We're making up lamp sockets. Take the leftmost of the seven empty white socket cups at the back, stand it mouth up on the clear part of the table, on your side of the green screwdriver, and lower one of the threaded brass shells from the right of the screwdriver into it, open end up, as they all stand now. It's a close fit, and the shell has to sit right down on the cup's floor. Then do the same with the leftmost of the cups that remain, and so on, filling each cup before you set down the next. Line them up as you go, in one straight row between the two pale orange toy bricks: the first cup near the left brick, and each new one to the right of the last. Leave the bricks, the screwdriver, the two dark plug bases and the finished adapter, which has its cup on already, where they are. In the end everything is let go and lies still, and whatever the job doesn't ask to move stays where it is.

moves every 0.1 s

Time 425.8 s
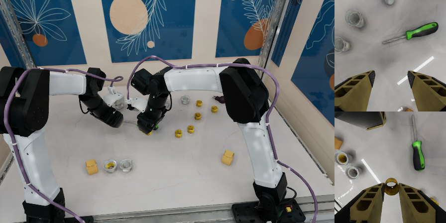C539 R482648403474596511549503587026 L442651417522591536586499450067

R480487466503497502500 L471496537498479501500
R480488466503498502500 L470496537498479501500
R480492467504498502500 L470497536498479501500
R479496468504498502500 L469499535498479501500
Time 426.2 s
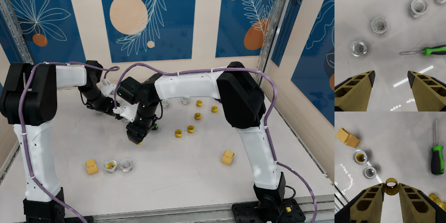C539 R475648391473596509543504590026 L436651430516591539594498467067

R479502470504497502500 L469501534498478501500
R478509473503497502500 L469503533497478501500
R480513479503498502500 L470506531497479500500
R483518485503499502500 L472508526498481501500
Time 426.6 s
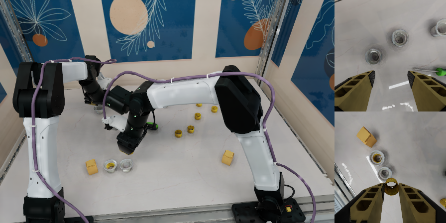C539 R468649381472596507538504593026 L430652441509591541599497485067

R486520490503500502500 L475508520498483501500
R490517494503501501500 L478507515498486501500
R492514497503502501500 L481505514498489501500
R493512499503502501500 L482504511498490502500
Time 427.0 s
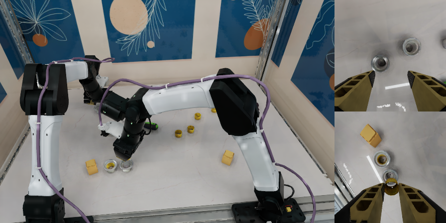C539 R466652378472596507537504593026 L427655447506591541600496496067

R494511500503502502500 L483504509498492502500
R494510500503502502500 L484505507498492502500
R495510500503502501500 L486503504499494502500
R496509500503501501500 L485503504499495502500
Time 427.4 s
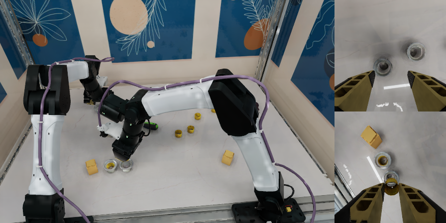C539 R465652378471596507537504593026 L425656449504591541600495500067

R497509500503501501500 L485503506499496502500
R497508501503501501500 L484504508499496502500
R497508501503501501500 L486503506499497502500
R497507501 L488502502499497502500
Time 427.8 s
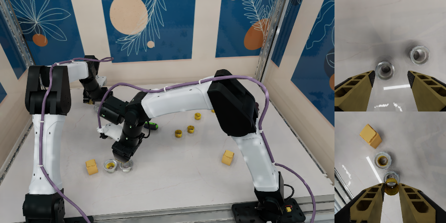C539 R465654377471595509538503593026 L424657451504591541600495501067

R498504501 L489500500499497502500
R498502502 L490500501499498502500
L490500501499498502500
L490500501499498502500
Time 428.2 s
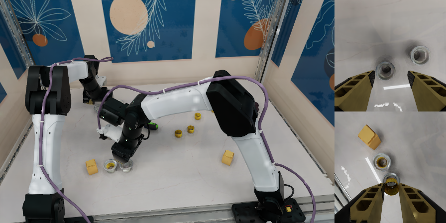C539 R464654378471595510538502592026 L424657451503591541600496501067

L491500500499498502500
L493501499
L497501499
hold
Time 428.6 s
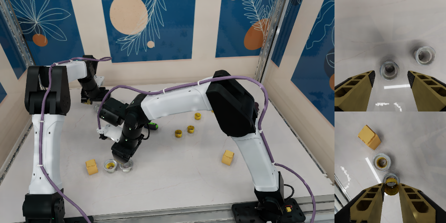C539 R464654378471595510538502592026 L421657451501592540600497503067

hold
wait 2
R501505498499500498500 L499506500499500500500
R501510497 L498510500
R500512497499499497500 L497514500498499500500
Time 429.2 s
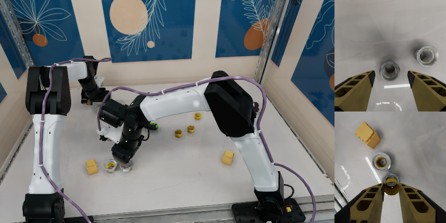C539 R465656378472596510538502592026 L421659451501592539600497503067

R500509497 L497511500
R500507498499500498500 L497509500498499500500
R500505498 L498507501
R500506498499500498500 L498507500
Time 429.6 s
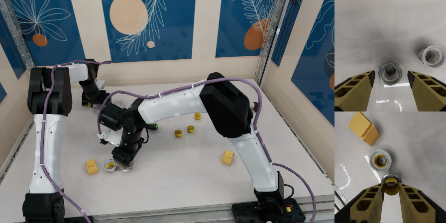C539 R465659377474596509538502592026 L421662451501593537600498504067

R500506498 L498508499499500500500
R500506499 L499509498498500500500
R500504499500500499500 L499511498
L499508498
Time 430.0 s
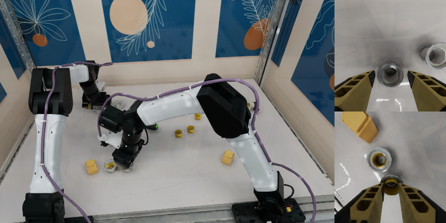C539 R466661377476597508538502592026 L421664450501594535600498504067

L498503499
hold
hold
hold
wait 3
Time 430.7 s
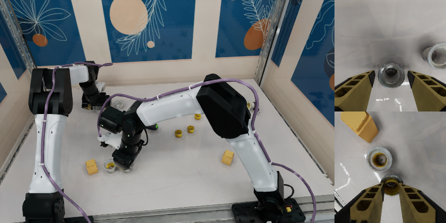C539 R466662377476597508538501592026 L420665450501594535600498504068

hold
hold
hold
R499499500500500500514 L501501500500500500476
R499499500500500500510 L501501500500500500476
